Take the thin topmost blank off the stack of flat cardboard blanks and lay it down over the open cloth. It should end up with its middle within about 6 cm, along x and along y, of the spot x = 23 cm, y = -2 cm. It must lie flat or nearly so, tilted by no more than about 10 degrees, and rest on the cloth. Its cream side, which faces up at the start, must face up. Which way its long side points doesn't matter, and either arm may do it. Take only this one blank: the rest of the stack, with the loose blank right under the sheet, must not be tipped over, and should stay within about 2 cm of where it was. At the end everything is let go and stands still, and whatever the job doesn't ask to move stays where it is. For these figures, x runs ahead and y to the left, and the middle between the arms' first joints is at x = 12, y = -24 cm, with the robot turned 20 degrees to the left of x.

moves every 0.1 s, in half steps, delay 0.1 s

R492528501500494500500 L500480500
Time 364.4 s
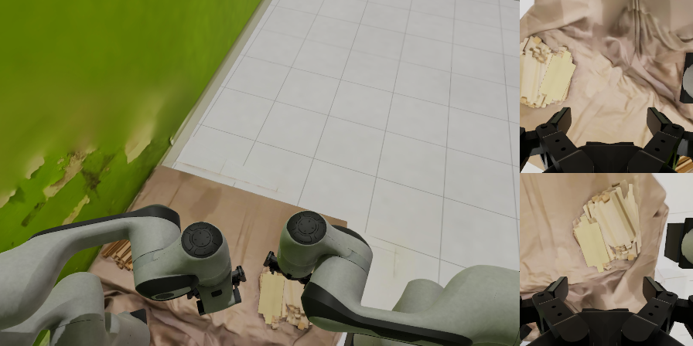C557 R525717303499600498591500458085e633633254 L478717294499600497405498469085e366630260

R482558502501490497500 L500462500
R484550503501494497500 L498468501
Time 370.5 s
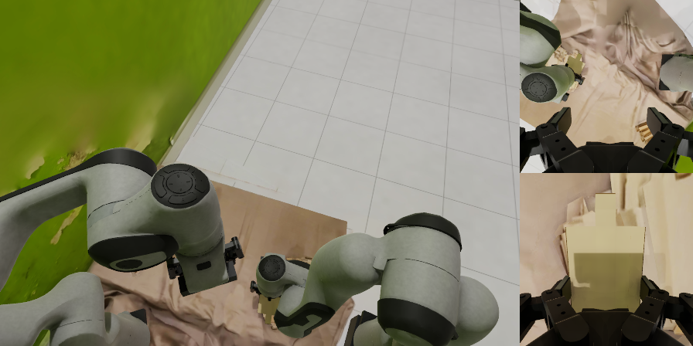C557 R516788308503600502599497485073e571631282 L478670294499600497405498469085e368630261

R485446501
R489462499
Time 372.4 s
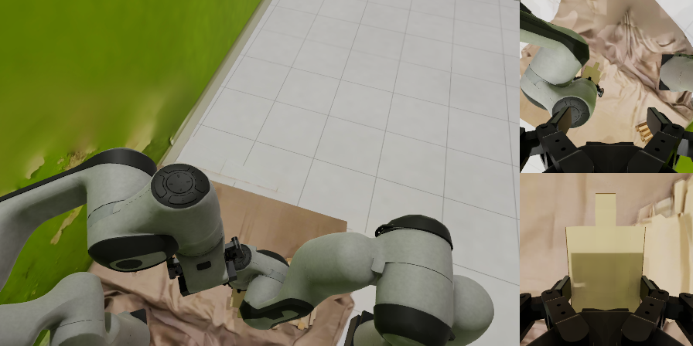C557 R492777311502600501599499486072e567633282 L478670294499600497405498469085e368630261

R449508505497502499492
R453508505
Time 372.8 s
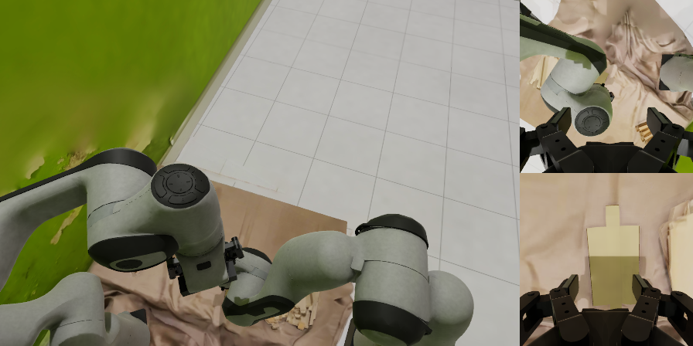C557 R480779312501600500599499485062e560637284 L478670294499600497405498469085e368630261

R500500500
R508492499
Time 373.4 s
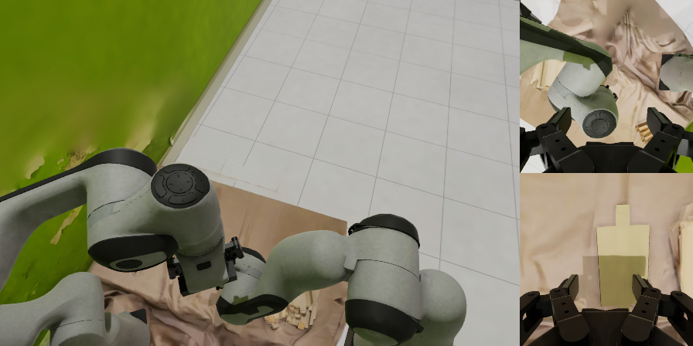C557 R478779312502600500599498485062e558638285 L478670294499600497405498469085e368630261

hold
hold
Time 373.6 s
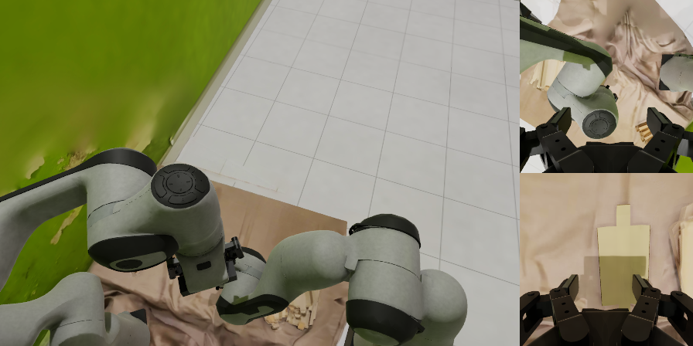C557 R478779312502600500599498485062e558638285 L478670294499600497405498469085e368630261

hold
hold
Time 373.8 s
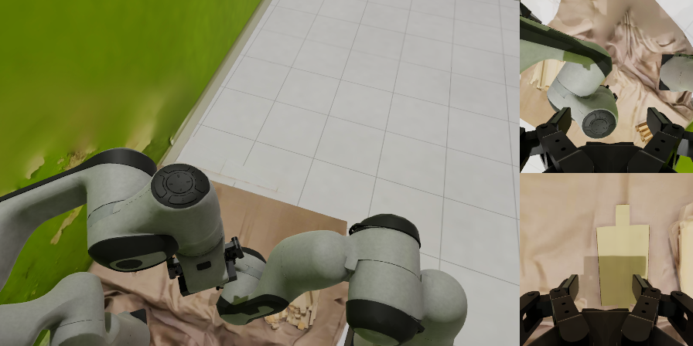C557 R478779312502600500599498485062e558638285 L478670294499600497405498469085e368630261

R511514496501494502523
R525528492499490503523
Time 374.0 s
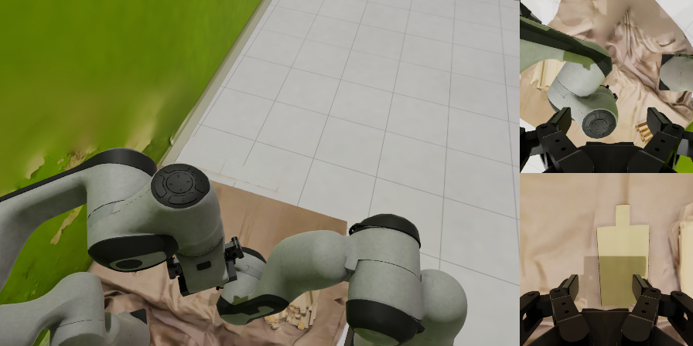C557 R478779312502600500599499486064e558638285 L478670294499600497405498469085e368630261

R530538490499494503519
R525536494501498502510
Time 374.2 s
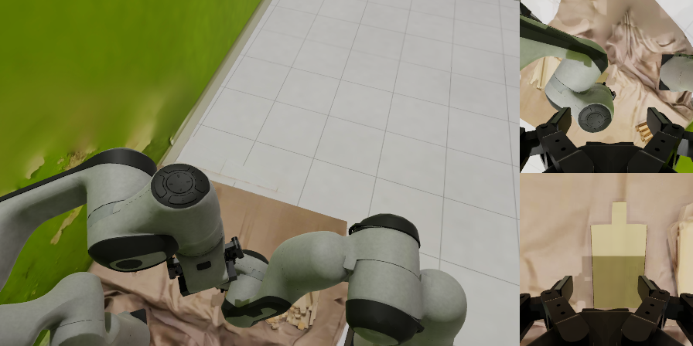C557 R481783311501600500599499489079e558638285 L478670294499600497405498469085e368630261

R514534497
R510534499
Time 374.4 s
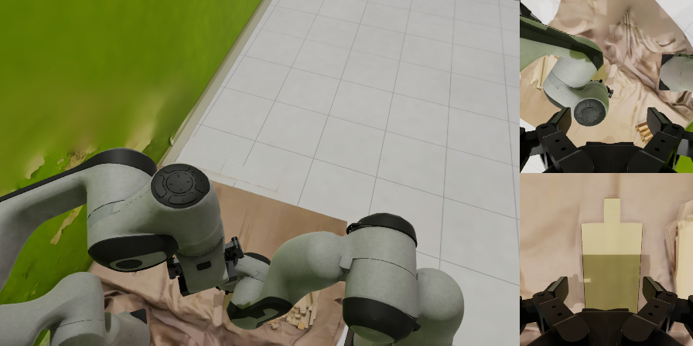C557 R484786311500600500599500489085e557639286 L478670294499600497405498469085e368630261

R505528503
R501520504
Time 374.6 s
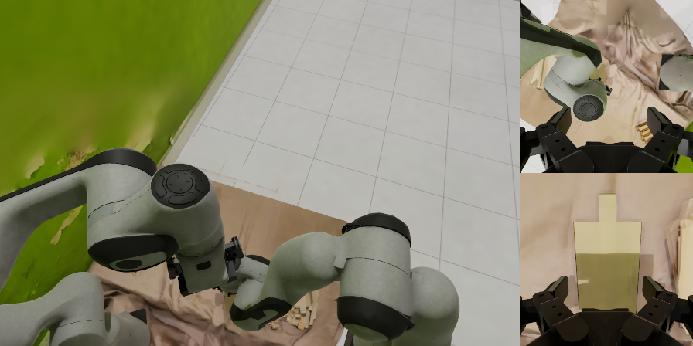C557 R485790310500600500599500489085e555640286 L478670294499600497405498469085e368630261

R499516504
R498516507
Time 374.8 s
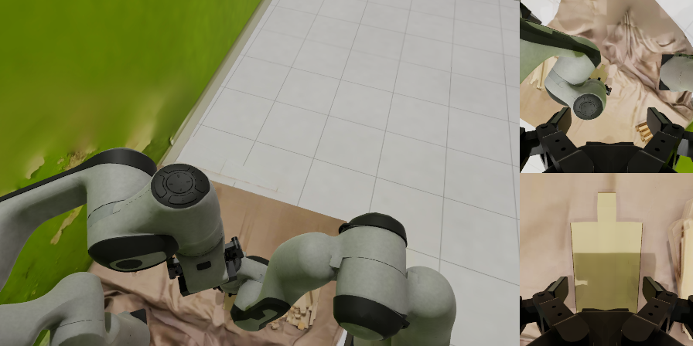C557 R485792311500600500599500489085e554641287 L478670294499600497405498469085e368630261

R498516507
R499508504
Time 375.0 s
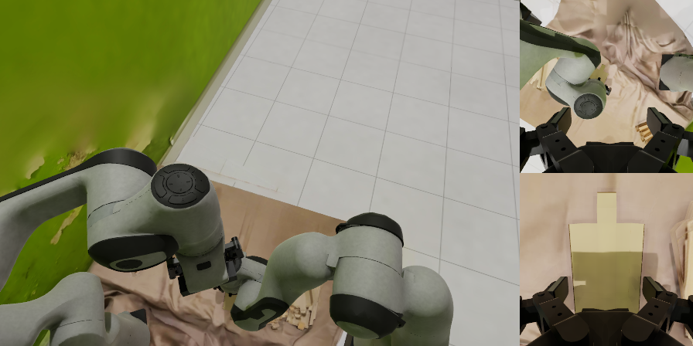C557 R485793311500600500599500489085e553642287 L478670294499600497405498469085e368630261

R499508503
R499512503
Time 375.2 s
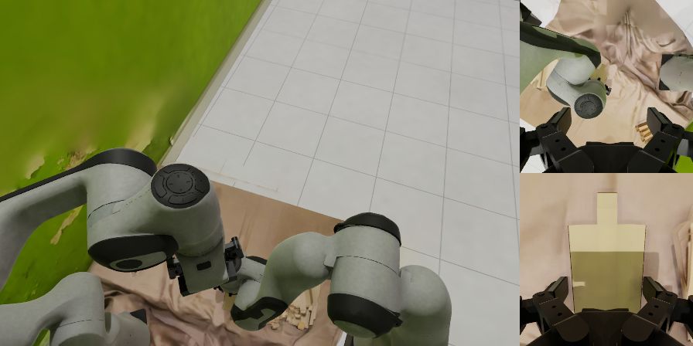C557 R485794311500600501599500489085e552643288 L478670294499600497405498469085e368630261

R499516503
R499510503
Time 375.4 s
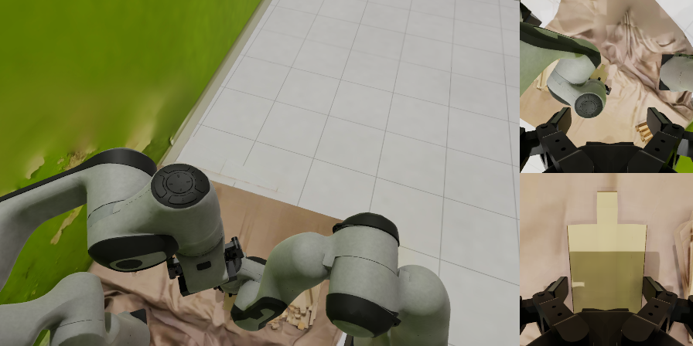C557 R485795311500600500599500489085e552643288 L478670294499600497405498469085e368630261

R499506503
R499506503
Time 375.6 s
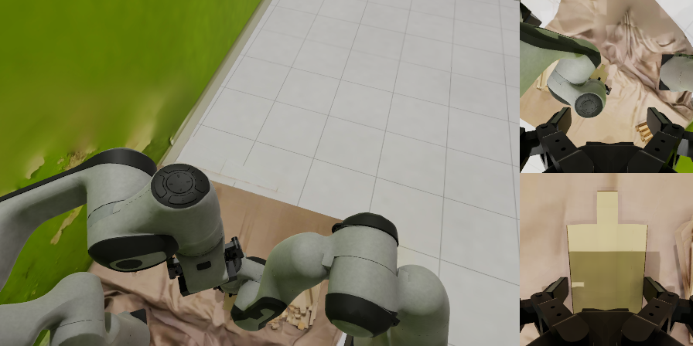C557 R485795311500600500599500489085e551643288 L478670294499600497405498469085e368630261

R499506503
R499506503
R499506503
R499506503
R499506503
R499506503500500500477
R499506503500500500477
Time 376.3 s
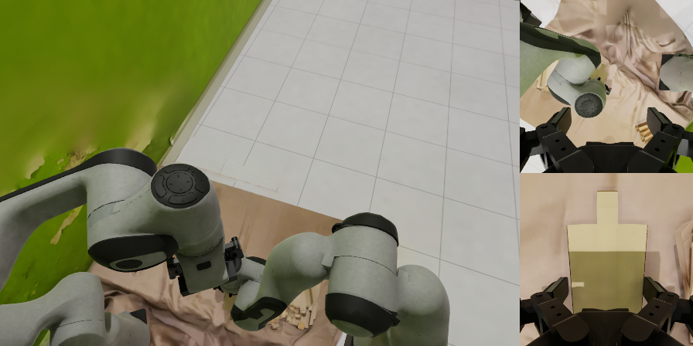C557 R485795311500600501599500489083e552643288 L478670294499600497405498469085e368630261

R503502501499500498480
R506506500499500498489e499502503
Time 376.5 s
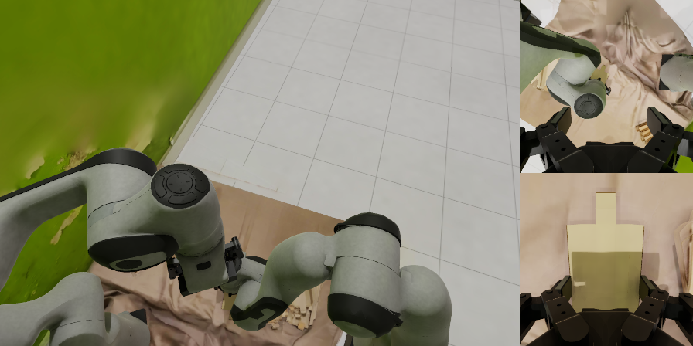C557 R485794311500600501599500489073e552643288 L478670294499600497405498469085e368630261

R501504502500500500488
R500500500500500500489
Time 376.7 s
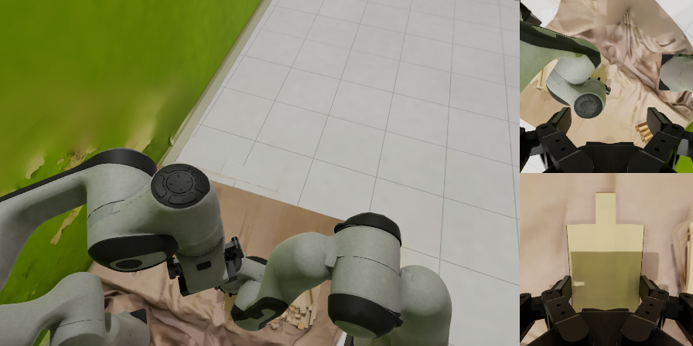C557 R485794311500600501599500489073e552643288 L478670294499600497405498469085e368630261

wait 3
R488488502
R478478503
R460476505
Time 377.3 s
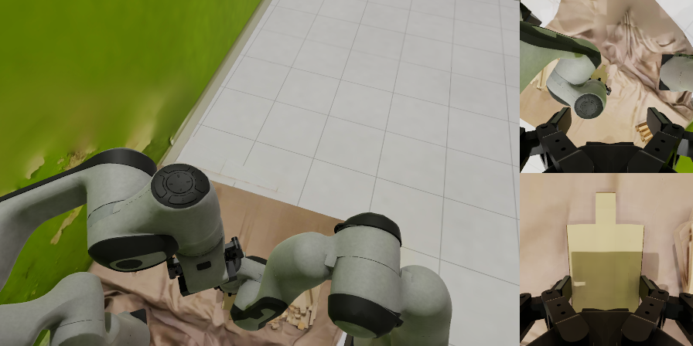C557 R484793311500600501599500489073e553642288 L478670294499600497405498469085e368630261

R448480507
R437492509
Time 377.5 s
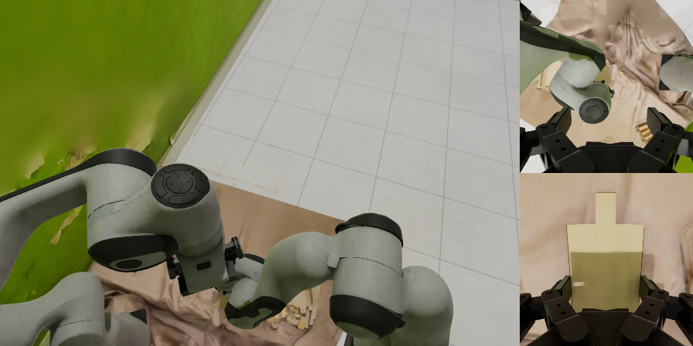C557 R479790312500600501599500489073e552642287 L478670294499600497405498469085e368630261

R437500509
R465504503
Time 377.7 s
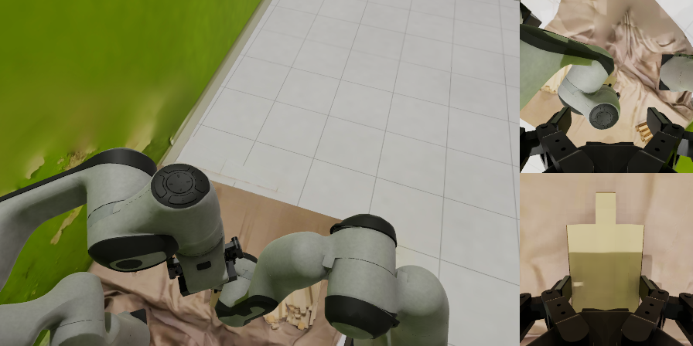C557 R473789313500600501599500489073e550644288 L478670294499600497405498469085e368630261

R472506503
R470504504
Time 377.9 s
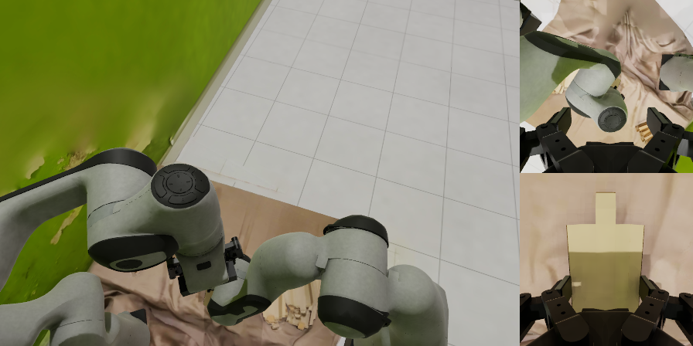C557 R469789313500600501599500489073e548646288 L478670294499600497405498469085e368630261

R460506505
R475506502
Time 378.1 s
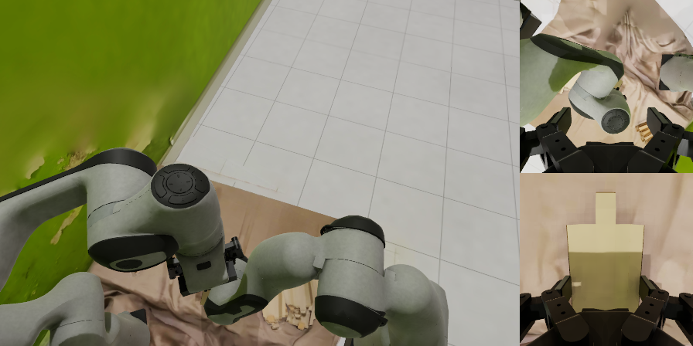C557 R465790314500600501599500489073e547648288 L478670294499600497405498469085e368630261

R486508503
R486508503
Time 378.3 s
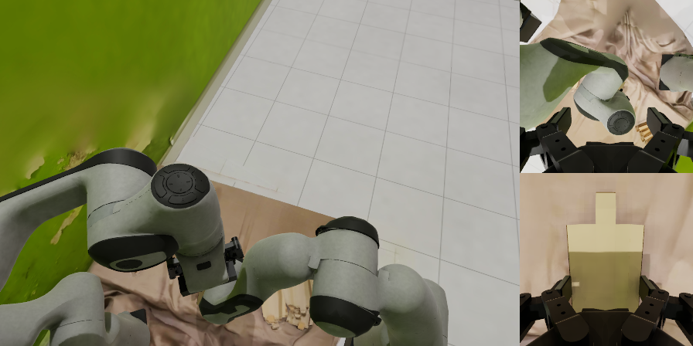C557 R463790314500600501599500489073e545649289 L478670294499600497405498469085e368630261

R482510504
R484510501
